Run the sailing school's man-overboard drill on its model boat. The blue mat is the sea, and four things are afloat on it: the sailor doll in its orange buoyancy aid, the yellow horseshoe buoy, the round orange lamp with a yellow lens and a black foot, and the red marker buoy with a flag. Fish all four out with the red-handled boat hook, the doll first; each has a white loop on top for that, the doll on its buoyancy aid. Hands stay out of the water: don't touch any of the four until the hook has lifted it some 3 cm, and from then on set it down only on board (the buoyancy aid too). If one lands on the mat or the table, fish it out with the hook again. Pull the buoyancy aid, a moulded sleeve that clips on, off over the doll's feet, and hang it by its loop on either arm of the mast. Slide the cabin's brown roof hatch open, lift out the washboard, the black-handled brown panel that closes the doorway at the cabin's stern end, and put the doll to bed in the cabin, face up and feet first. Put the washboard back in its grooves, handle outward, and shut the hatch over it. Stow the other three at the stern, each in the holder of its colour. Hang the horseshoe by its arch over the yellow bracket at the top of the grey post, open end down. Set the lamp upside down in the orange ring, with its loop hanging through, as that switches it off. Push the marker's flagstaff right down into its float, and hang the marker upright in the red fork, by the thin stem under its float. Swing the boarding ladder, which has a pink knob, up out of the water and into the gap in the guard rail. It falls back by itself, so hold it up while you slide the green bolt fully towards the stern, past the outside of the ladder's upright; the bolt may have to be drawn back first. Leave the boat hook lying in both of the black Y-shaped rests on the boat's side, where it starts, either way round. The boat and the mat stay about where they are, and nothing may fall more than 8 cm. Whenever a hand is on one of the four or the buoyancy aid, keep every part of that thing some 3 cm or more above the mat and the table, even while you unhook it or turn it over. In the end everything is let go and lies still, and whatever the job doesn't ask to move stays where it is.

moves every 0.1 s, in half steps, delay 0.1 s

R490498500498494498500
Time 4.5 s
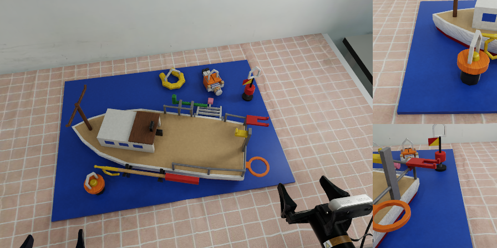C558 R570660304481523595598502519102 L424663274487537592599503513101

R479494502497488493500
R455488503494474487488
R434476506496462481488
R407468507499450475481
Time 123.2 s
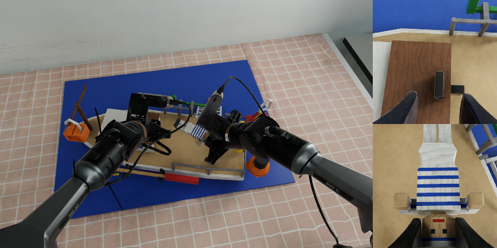C558 R518659337468584544549475583024 L472655343509581559599499487032

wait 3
L499504504
L500508508
L499520518
L497528528
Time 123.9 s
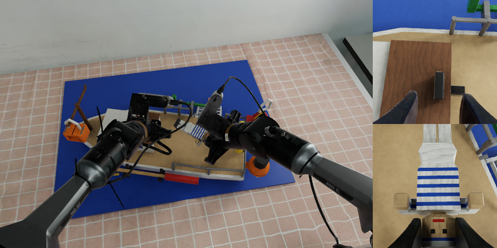C558 R518659337468584544549475583024 L472657344508581558599499487032

L489530535
L481528537
L465518532504500499500
L456512526
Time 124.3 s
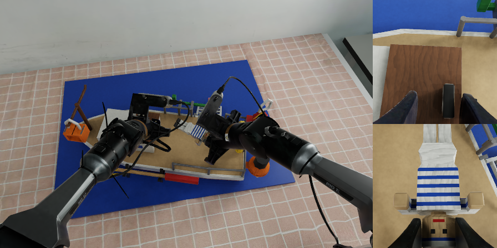C558 R518659337468584544549475583024 L469662349508581558599500487032

L446504518
L436504514
L435504508
L440502505
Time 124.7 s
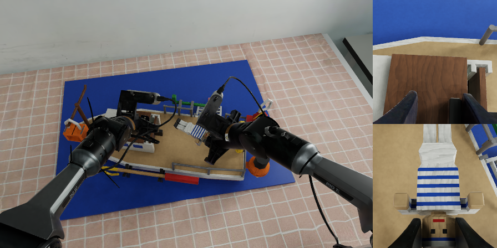C558 R518659337468584544549475583024 L460663352508581559599499487032

L455500502
L467500500
L480498498
L486498497
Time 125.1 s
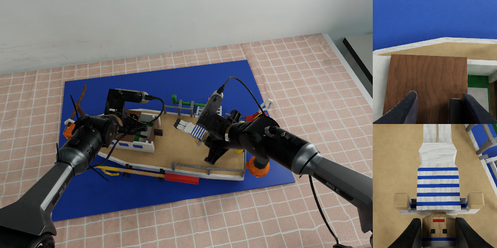C558 R518659337468584544549475583024 L455663353509581559599499486032

L493492497
L497484495
L509476487498498500500
L522466480496500501500
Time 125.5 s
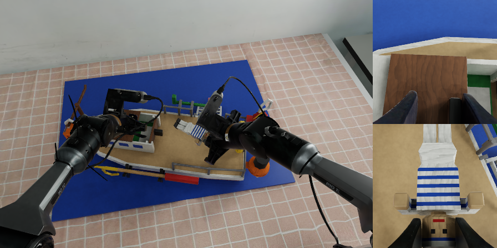C558 R518659337468584544549475583024 L455662352508581557599499487032

L541468467492500500500
L555474460487500502500
L548484462487500502500
L539492465487500502500
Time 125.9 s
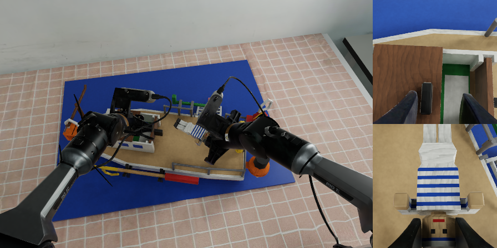C558 R518659337468584544549475583024 L462659347508585553599499487032

L530496469490500500500
L528498473492500500500
L525496476494500501500
L520496481
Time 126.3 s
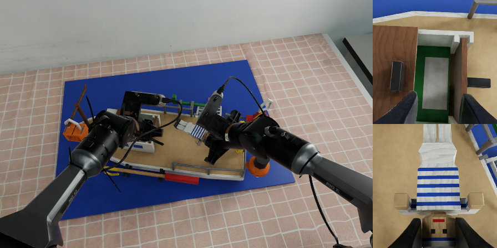C558 R518659337468584544549475583024 L467660343507588547599500487032

L515494487496500499500
L515496487
L515496487496500499500
L517498485
